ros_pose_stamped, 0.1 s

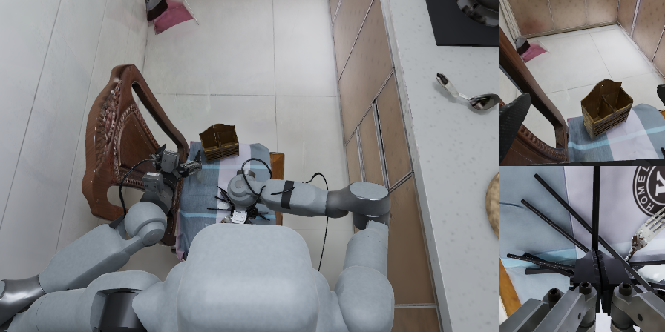R 329 26 83, 0 2 -100, 9 100 2, 5. L 452 213 417, 88 -11 -46, -13 -99 -1, 100. Camera 4 -3 1379, 38 1 -92, 5 -100 1
right_pose: {position: {x: 0.3287, y: 0.0257, z: 0.0826}, orientation: {x: -0.045, y: -0.999, z: -0.008, w: 0.000}}
right_gripper: {position: 0.0048}
left_pose: {position: {x: 0.4516, y: 0.2129, z: 0.4169}, orientation: {x: 0.853, y: -0.059, z: 0.517, w: 0.029}}
left_gripper: {position: 0.1004}

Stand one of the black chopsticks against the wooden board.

right_pose: {position: {x: 0.3497, y: 0.0429, z: 0.1266}, orientation: {x: -0.154, y: -0.985, z: -0.072, w: 0.006}}
right_gripper: {position: 0.0000}
left_pose: {position: {x: 0.4515, y: 0.2130, z: 0.4167}, orientation: {x: 0.853, y: -0.059, z: 0.517, w: 0.029}}
